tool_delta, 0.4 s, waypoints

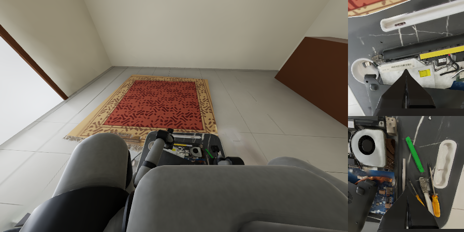R 255 706 230, -9 95 31, 100 8 2, 0. L -46 695 356, 7 97 25, 95 1 -30, 0. Base. Camera 735, 0 72 70, 100 0 0

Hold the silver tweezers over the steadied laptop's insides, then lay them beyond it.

R496496497488503501500 L500500500500500500500 B499500500
